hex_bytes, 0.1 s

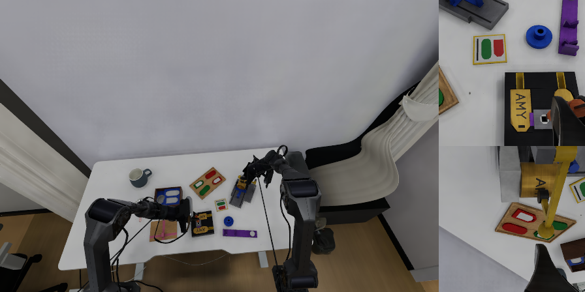R 103 878 501, -48 86 18, -38 -2 -93, 34. L -128 940 315, 70 71 10, 15 -1 -99, 12. Camera 1058, -2 79 62, 100 2 0

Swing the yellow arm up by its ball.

800800800800800800A6F800800800800800800FFF
